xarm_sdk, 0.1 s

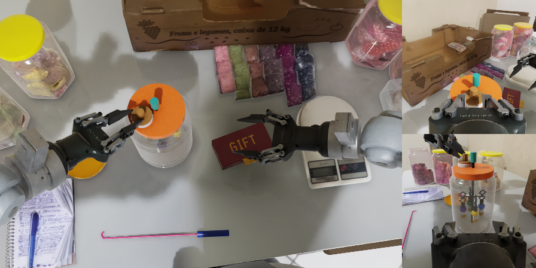R 359 -74 162, 33 85 -41, 93 -36 0, 69. L 404 132 249, 50 -72 -48, -82 -57 0, 29. Camera 100 53 980, 32 -6 -95, -17 -99 0
right.set_servo_cartesian([359.1, -73.5, 161.9, 179.6, -65.9, 69.3])
right.set_gripper_position(579)
left.set_servo_cartesian([404.0, 131.9, 249.5, 179.9, -61.2, -55.5])
left.set_gripper_position(242)

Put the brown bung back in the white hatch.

right.set_servo_cartesian([359.3, -73.7, 161.7, 179.7, -65.9, 69.2])
right.set_gripper_position(584)
left.set_servo_cartesian([385.1, 159.2, 275.9, 180.0, -61.3, -55.5])
left.set_gripper_position(580)
